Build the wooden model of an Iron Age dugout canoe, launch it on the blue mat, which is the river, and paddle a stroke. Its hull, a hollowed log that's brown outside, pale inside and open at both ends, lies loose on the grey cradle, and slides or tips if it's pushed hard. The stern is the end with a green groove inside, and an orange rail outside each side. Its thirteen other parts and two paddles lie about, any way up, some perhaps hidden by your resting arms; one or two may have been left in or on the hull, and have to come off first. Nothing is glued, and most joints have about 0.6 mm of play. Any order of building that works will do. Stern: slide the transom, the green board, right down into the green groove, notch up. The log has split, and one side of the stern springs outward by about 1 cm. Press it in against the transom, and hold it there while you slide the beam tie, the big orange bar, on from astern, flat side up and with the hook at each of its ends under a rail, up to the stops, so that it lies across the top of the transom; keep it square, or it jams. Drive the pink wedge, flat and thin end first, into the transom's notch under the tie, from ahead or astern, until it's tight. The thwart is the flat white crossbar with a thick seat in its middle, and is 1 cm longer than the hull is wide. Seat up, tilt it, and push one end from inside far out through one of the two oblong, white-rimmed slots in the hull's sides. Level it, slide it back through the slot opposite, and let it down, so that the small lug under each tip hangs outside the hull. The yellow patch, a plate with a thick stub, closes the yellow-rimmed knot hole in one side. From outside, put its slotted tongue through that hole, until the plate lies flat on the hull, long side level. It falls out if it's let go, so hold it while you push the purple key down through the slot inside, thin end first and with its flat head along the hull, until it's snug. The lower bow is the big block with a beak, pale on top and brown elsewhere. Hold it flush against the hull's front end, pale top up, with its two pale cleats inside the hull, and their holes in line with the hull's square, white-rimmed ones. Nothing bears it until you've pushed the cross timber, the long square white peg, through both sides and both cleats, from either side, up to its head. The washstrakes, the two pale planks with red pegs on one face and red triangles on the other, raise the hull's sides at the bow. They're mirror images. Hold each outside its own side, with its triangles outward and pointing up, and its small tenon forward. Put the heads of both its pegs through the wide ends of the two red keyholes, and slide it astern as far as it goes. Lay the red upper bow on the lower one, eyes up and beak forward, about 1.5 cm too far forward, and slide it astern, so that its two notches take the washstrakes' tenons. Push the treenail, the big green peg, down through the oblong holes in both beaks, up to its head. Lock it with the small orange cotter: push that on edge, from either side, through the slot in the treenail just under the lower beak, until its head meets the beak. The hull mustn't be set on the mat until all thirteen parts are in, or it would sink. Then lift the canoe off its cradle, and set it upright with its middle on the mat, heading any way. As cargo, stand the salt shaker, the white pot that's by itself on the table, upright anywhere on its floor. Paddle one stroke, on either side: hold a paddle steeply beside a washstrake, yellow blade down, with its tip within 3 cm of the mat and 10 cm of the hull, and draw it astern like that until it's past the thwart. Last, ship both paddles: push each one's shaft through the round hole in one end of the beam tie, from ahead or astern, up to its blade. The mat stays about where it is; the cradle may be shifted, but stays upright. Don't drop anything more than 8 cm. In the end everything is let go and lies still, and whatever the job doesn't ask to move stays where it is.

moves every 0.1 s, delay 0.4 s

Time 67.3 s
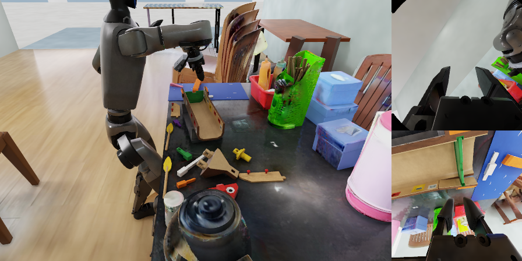C532 R508590491530595512496489599019e504533443 L469540517576438479539569438049e400578507

R500502499 L500496532479496492500
R500502499 L501500532479496493500
R499502499 L502503532478496493500
R499502498 L503506532478496493500
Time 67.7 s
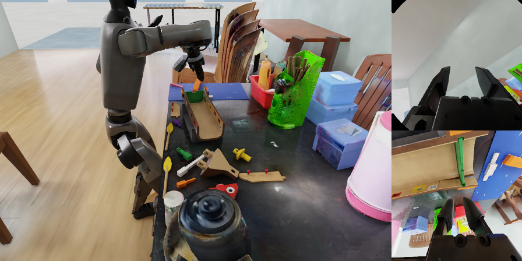C532 R508590491530595512497489599019e504533443 L468536528568426500550546426049e404581506

L504508532478496493500
L505511531478496495500
L507514530478496496500
L508517528478496496500
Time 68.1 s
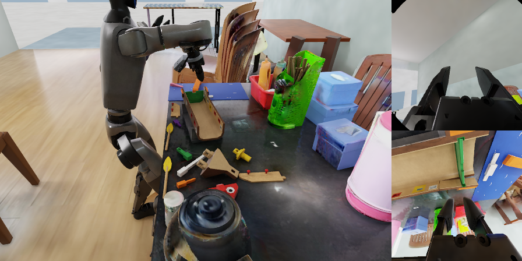C532 R508591491530595512497489599019e504533443 L468537539560423523557521421049e408583506

L510519527478496496500
L511522525478497498500
L512524524478497499500
L514527521478497500500
